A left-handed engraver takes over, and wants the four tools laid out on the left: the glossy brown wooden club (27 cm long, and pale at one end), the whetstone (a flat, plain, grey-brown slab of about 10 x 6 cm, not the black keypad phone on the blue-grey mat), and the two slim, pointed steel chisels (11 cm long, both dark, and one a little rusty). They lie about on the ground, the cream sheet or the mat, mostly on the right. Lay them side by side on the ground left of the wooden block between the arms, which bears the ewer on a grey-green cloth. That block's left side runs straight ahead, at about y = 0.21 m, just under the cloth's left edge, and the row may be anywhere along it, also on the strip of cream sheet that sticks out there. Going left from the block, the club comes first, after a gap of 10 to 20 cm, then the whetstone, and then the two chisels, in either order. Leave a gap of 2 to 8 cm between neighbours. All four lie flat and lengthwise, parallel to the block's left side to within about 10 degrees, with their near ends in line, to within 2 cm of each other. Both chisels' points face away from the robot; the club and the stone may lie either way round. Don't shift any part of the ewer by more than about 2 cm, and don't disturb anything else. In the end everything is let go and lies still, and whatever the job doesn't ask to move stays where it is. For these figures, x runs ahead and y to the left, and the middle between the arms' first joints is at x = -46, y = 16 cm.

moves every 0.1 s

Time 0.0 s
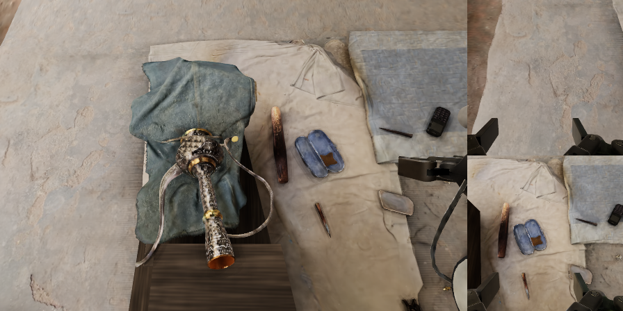C567 R575619293498588548600501501088e558572142 L309622295499589545600501500088e328571146

R500509500498499500494
R500518501497499500494
R499534502492497500483
R499547503488495500488
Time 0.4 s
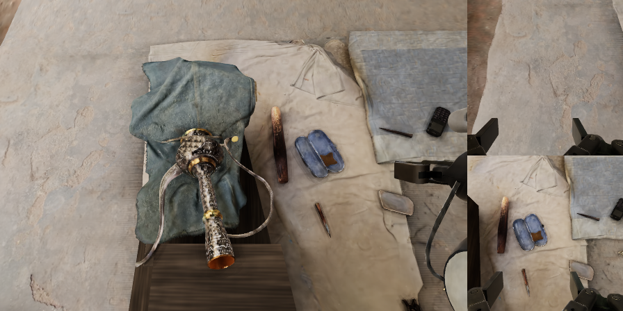C567 R574623292498589545600502501081e558571143 L309622295499589545600501500088e328571146

R495562506482492499472
R492573508478490499483
R487578510476489498468
R484579512475489497481
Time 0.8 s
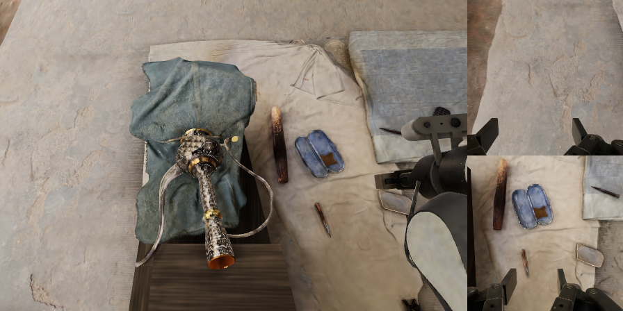C567 R571646292496597524600502510045e562558159 L309622295499589545600501500088e328571146

R480576513475489496486
R478571514475489495500
R474567515476489494500
R472565515476489494500
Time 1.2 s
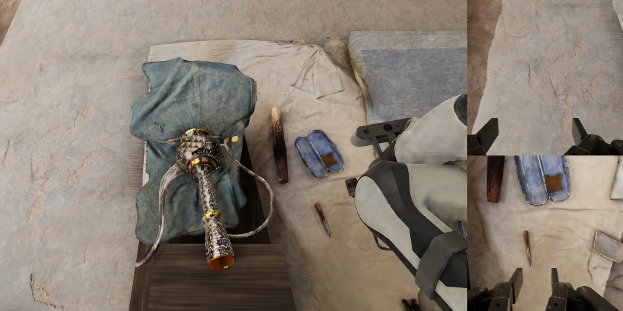C567 R563668292498600499598502520038e564546186 L309622295499589545600501500088e328571146

R471561515479491494500
R471557515483493494500
R475547514488495495500
R479537512493497496500
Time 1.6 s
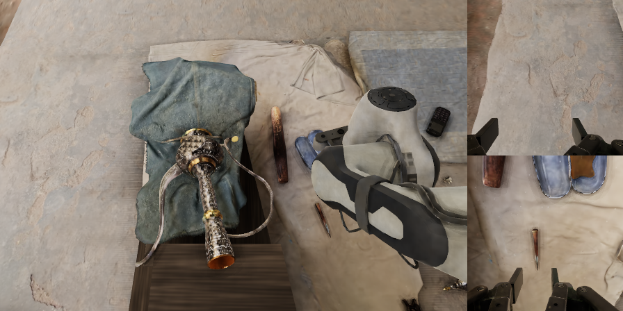C567 R554685294504598481596502528038e561543212 L309622295499589545600501500088e328571146

R487521510497499497500
R494508507
R499499506
R501496505
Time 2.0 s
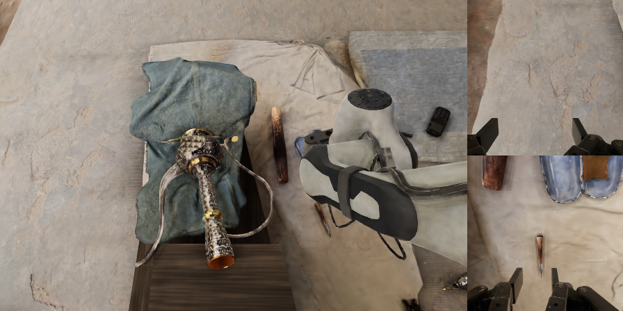C567 R552690295505598479596502529038e560544220 L309622295499589545600501500088e328571146

R501496504
R501496503
R500496502
R499497501
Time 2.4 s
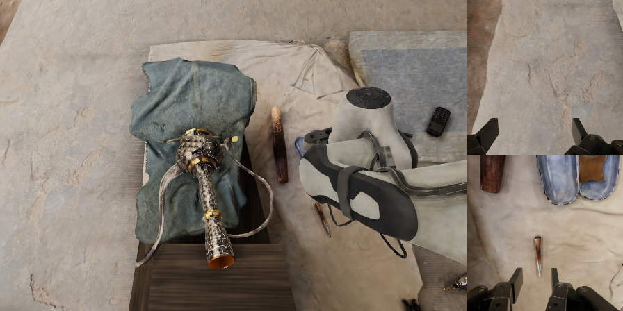C567 R552689296506598480596500528038e560544220 L309622295499589545600501500088e328571146

R499497500
R500498499
R500498499
R501498499
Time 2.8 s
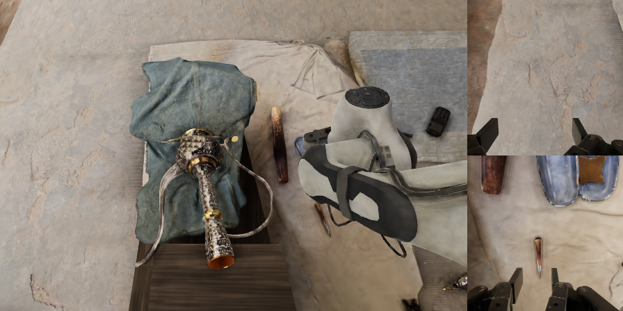C567 R552689296506598480596500528038e560544220 L309622295499589545600501500088e328571146

R501499498
R501500498
R501500497
R501501497
R501501497
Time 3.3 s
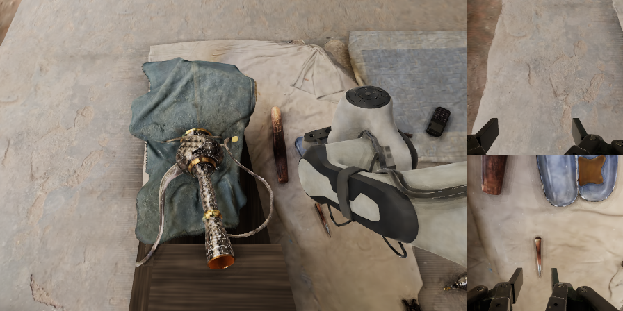C567 R552688296506598480596500528038e560544220 L309622295499589545600501500088e328571146

R501500498
hold
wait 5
R500510498
R499520496
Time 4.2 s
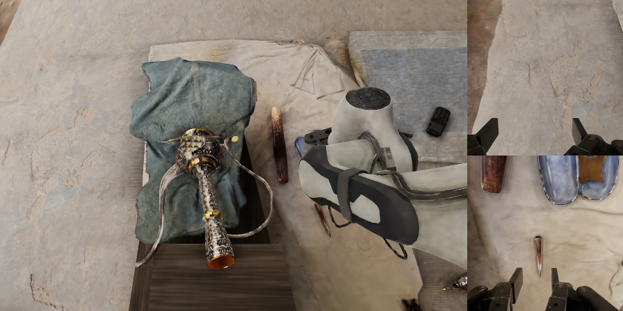C567 R552689295506598480596500528038e560544220 L309622295499589545600501500088e328571146

R498538494500498500500
R498555493
R497560493
R497559494
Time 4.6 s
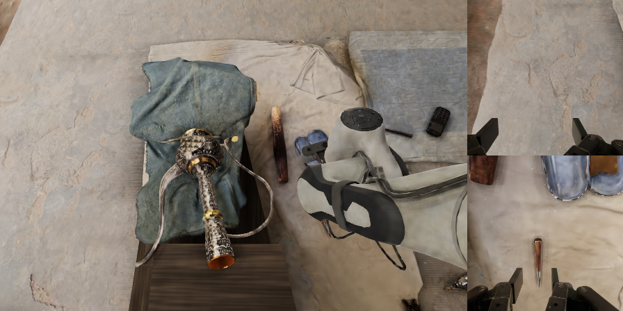C567 R552698293507598482595499530038e560545225 L309622295499589545600501500088e328571146

R497548497
R498538500
R499528502
R499521503
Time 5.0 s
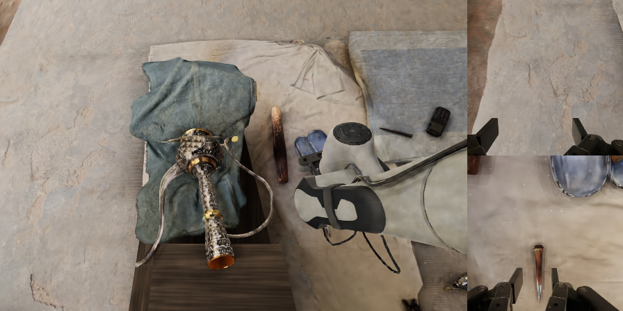C567 R552710290507598480595500531038e559549235 L309622295499589545600501500088e328571146

R500516504
R500514504
R500513504
R500513504
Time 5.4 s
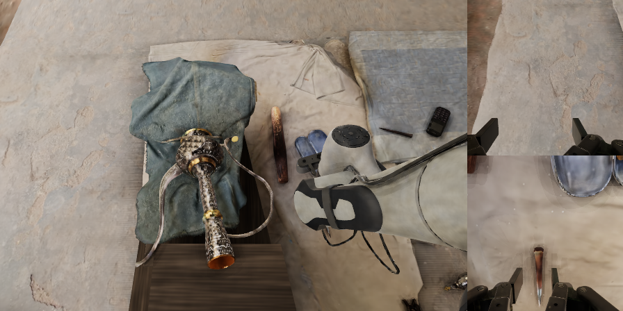C567 R552711290507598480595500531038e559550237 L309622295499589545600501500088e328571146

R500513504
R500512504
R500511504
R501510504
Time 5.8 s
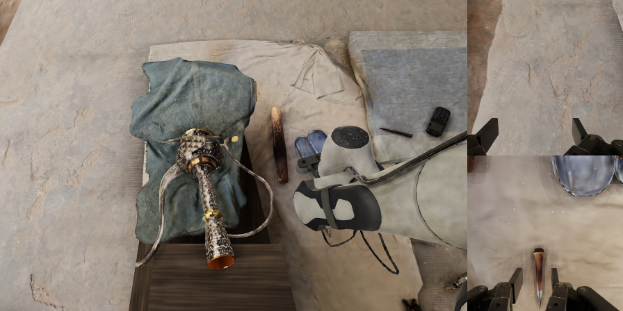C567 R552712290507598480595500531038e559550238 L309622295499589545600501500088e328571146

R501510504
R501509504
R501507504
R500504504
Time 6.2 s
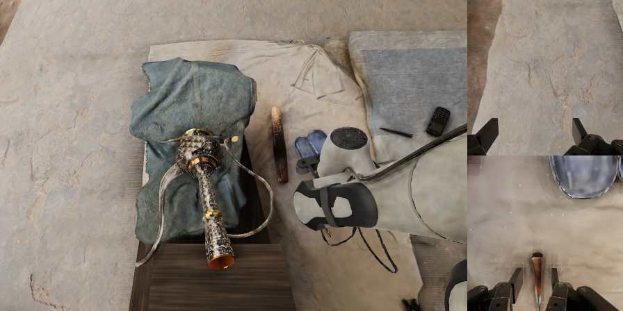C567 R552715291507598480595500530038e558551240 L309622295499589545600501500088e328571146

R500501503
hold
R500498499
R500498498
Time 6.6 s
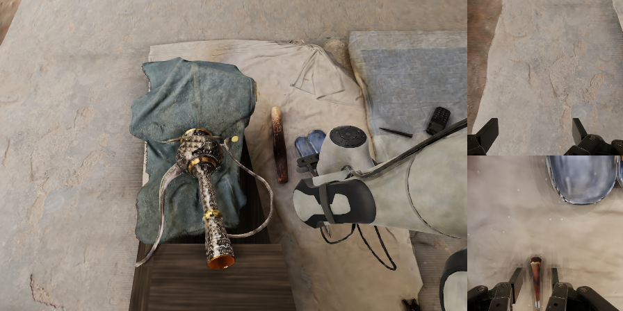C567 R552715291507598480595500530038e558552241 L309622295499589545600501500088e328571146

R500498498
R500498498
R500498498
R500498498
R500498498
R500498498
R500496498
R500495498
R500495498500499500462
R500495498500499500462
R500496497500499500464
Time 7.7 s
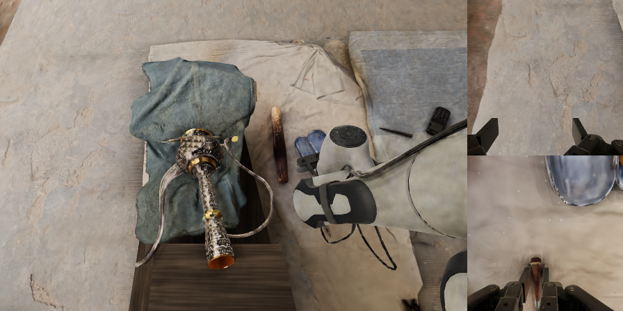C567 R552715292507598481595500530014e558552241 L309622295499589545600501500088e328571146

R500496497499500500481
R500497497499500500490
R500497497499500500490
R499497498500500500490
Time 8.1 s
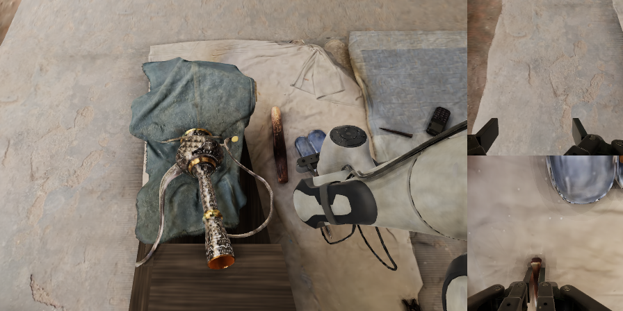C567 R552714291507598480595500530010e558551241 L309622295499589545600501500088e328571146

R499498498
hold
hold
hold
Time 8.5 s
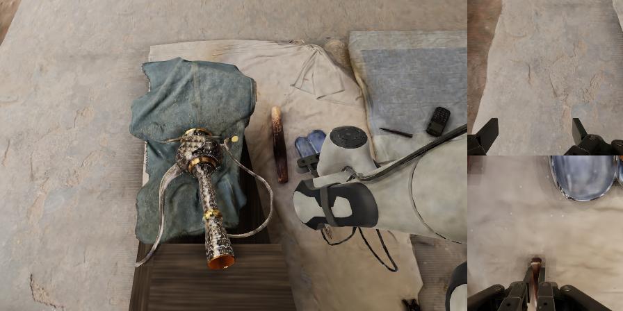C567 R552714291507598480595499531010e558551239 L309622295499589545600501500088e328571146

R500496501 L507499502499498500500
R501491502 L514499504498497500500
R502478504 L528497508495492500500
R503468505 L540496512492489499500
R504451508500503501490 L554493516488482498500
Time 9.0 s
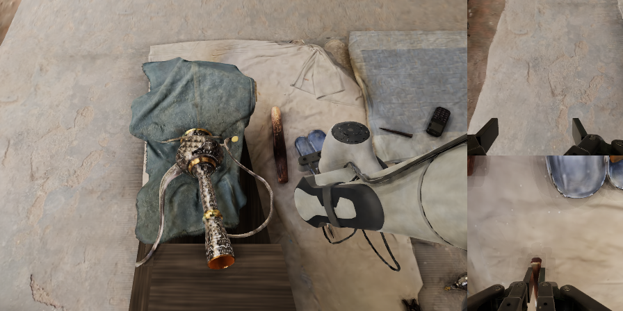C567 R553709291508598479595499530010e559549234 L316621296495590542600501508088e330568148

R504439511500505501490 L563491520484478497500
R504424514501510502490 L569490524481474496493
R504414517502515502490 L570491527479473494493
R504409519502522502490 L569491529479472492486
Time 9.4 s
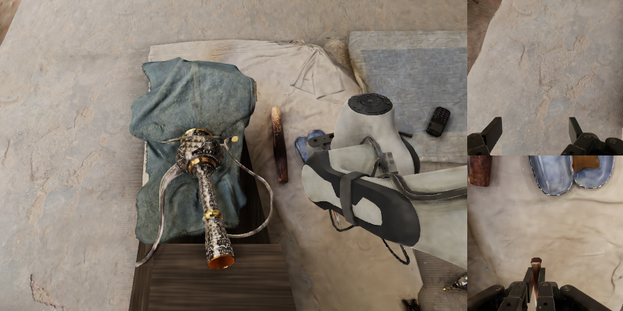C567 R554687293506597478598498521010e561544218 L336619300490596527594501533081e334557162

R503407520502528502490 L566491530479471491492
R502408522502532502490 L565490529480471489484
R502410523501534502490 L566489528481470488491
R499411526501535502490 L567488527482470487483
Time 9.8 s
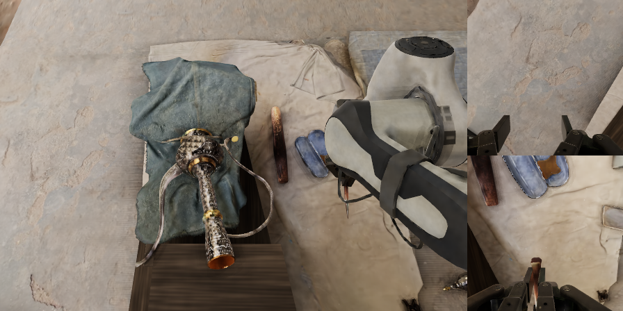C567 R556659297500598479599498490010e562543202 L355618308495600507581500559065e336547185

R497413529501535503490 L568487527483470487491
R489415535500535503490 L569486526484471485483
R481417539500535503490 L570485526485471484491
R467427547500535503490 L570484525486471483488
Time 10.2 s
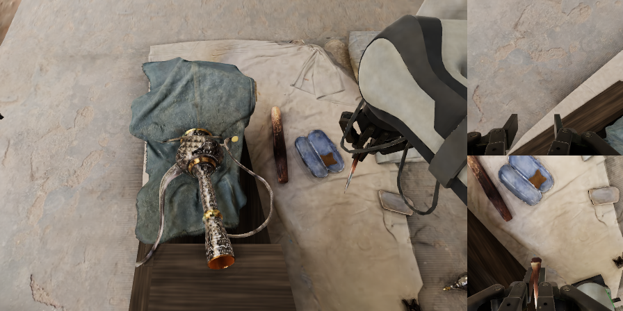C567 R554635302493598481591499459010e562543197 L373616314507600496563498578047e336544202

R454435553500534502490 L569483525486471483500
R439454558499534502490 L569483524488471483500
R429471563498534502490 L569482525489471482500
R421490565497534503490 L570481526491472482500
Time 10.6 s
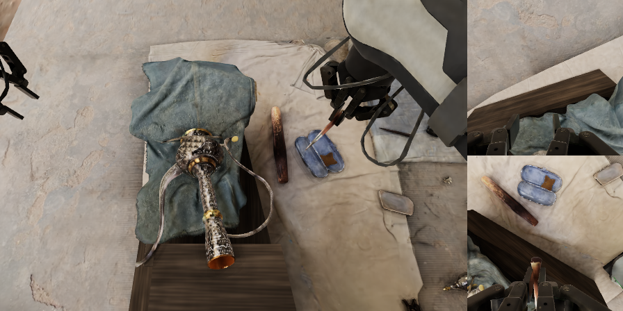C567 R536615314487599489567500426010e560543202 L395612323529595492533498594044e334544217

R417502566497534503490 L570481527493473482500
R414509565498534504490 L570482526495476484500
R411512562499534504490 L571483525496479486500
R409513557499533505490 L573489524496485489500
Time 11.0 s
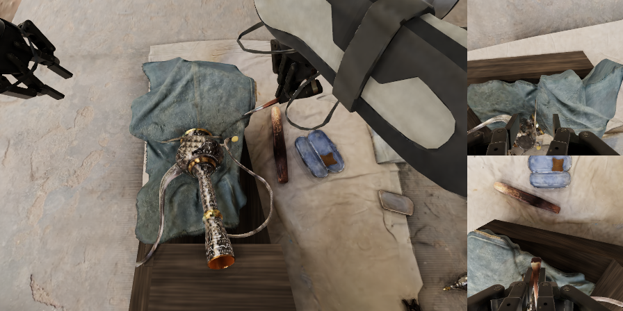C567 R515615325485599492542499409010e557544213 L412608330543590497511498599044e334545223

R407513552499533505490 L574493523496489491500
R406514547500529505490 L573504523497493493500
R406516543500525504490 L571514524497496496500
R414518538500519502490 L563523522498498498500
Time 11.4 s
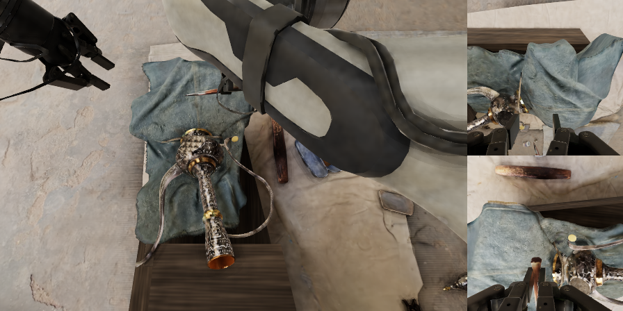C567 R484618333481598498509500400010e552546225 L434610336549587500501499600044e336549235

R420518535500514502490 L557528519
R435517531500509502490 L546529516
R447515529500505503490 L537528512
R466512527500503503490 L527523510
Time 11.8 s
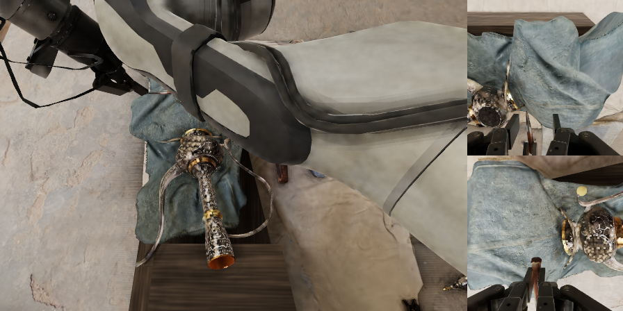C567 R466621335481598500500500400010e547550234 L448620339550586499502500600044e339554246

R480510524500502503490 L521518508
R489508522 L514512507
R493507519 L510508506
R494507518 L507503506
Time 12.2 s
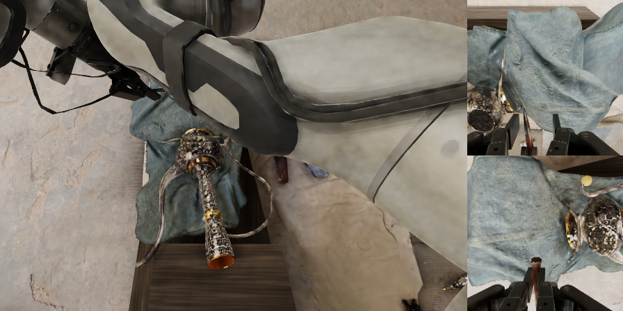C567 R463621336480598500500500400010e546551236 L451624339551586498502501600044e341557250

R494508517 L504500506
R494509516 L503499506
R495508512 L503499506
R497505507 L503499506
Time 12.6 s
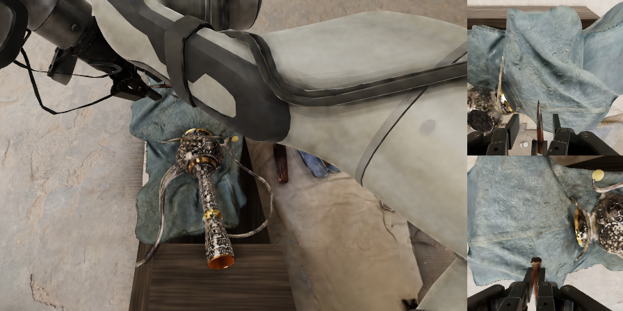C567 R462624340479598500499500400010e545553240 L452625339551586499502501600044e341557250

R499501503 L503499506
R500498499 L503499504
R501497497 L503500503
R501498496 L501500502
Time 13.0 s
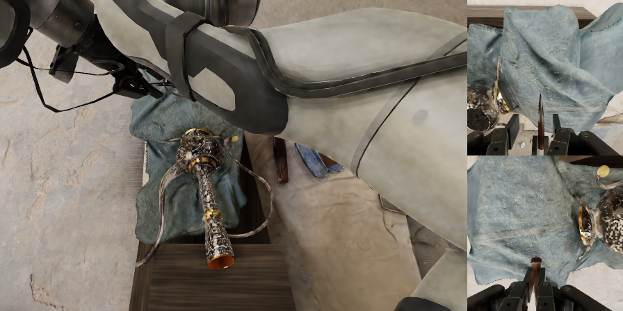C567 R461624341478598500499500400010e545554241 L453624341550587500501500600044e341557250

R502499496
R503499497
R504499497
R503499497
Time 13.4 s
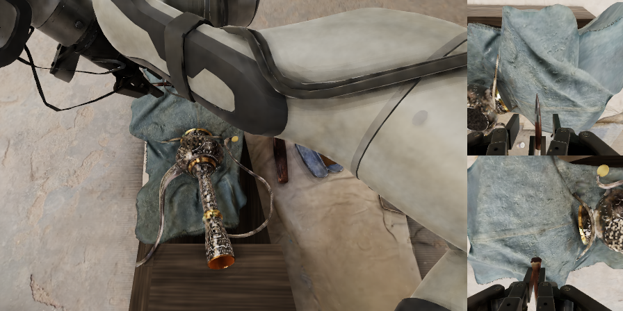C567 R461624341478598500499500400010e545554241 L453625341550586500500500600044e342558251

R503500497
R503501497
R503502497
R503502497
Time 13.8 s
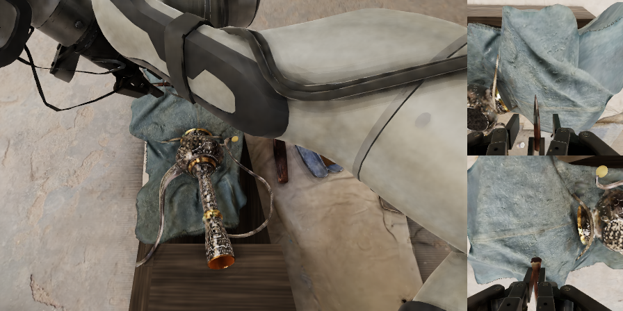C567 R461623341478598500499500400010e545554241 L453625341550586500500500600044e342558251

R503501498
R502500499
hold
hold
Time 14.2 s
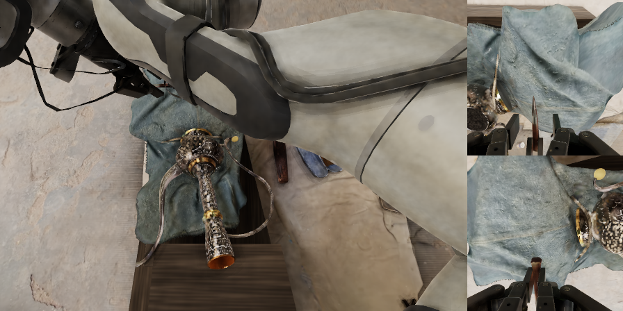C567 R462623341479598500499500400010e545553240 L453625341550587500501500600044e342558251

hold
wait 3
L500499499500500500460
L500499499500500500460
L500499499500500500460
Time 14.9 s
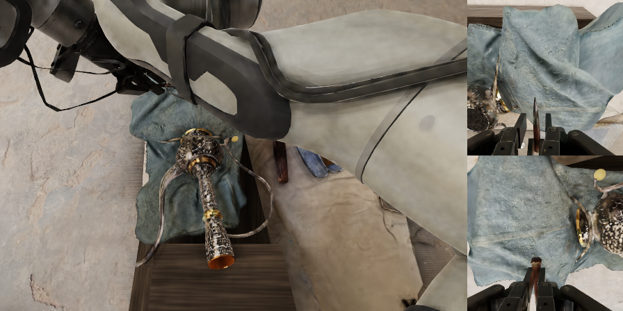C567 R462623341479598500499500400010e545553240 L453625341550587500501500600026e342558251

L500499499500500500474
L500499499500500500490
L500499499500500500493
L500499499500500500493
L500499499500500500493
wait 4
